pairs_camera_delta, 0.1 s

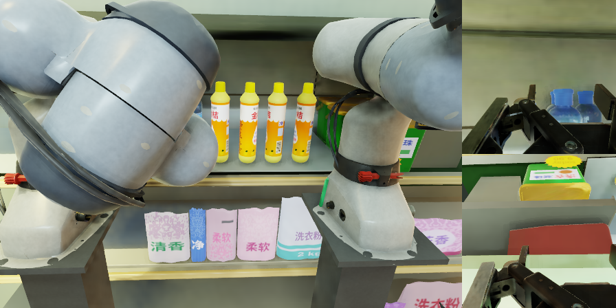R 482 -299 633, -2 60 80, -100 1 -4, 88. L -229 -211 905, 4 -77 63, 100 3 -3, 68. Camera 369, 2 -92 -38

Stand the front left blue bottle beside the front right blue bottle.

L: position x=-4 y=-6 z=+12 rotation rx=-2.0 ry=+1.3 rz=+0.5 grip=+1
